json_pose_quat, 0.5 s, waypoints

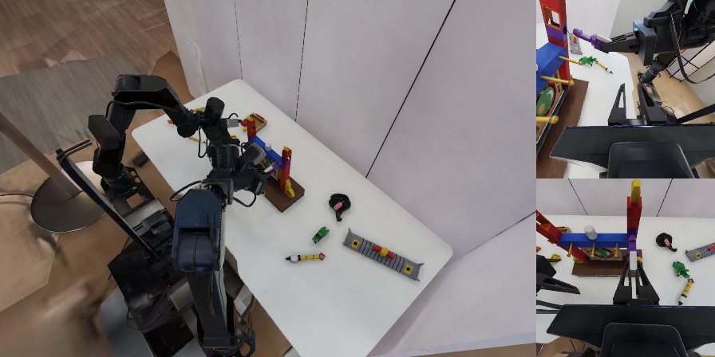R 348 -90 210, 85 1 -52, 2 -100 1, 10. L 300 8 200, -15 -98 -12, -90 8 44, 23. Camera 30 -471 900, 37 43 -82, 76 -65 0
{"right": {"position": [0.348, -0.090, 0.210], "rotation": [0.000, -0.872, -0.014, -0.490], "gripper": 0.010}, "left": {"position": [0.300, 0.008, 0.200], "rotation": [0.587, 0.604, -0.445, 0.305], "gripper": 0.023}}

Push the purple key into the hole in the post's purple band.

{"right": {"position": [0.355, -0.090, 0.208], "rotation": [0.003, -0.870, -0.014, -0.493], "gripper": 0.000}, "left": {"rotation": [0.586, 0.604, -0.445, 0.305], "gripper": 0.024}}
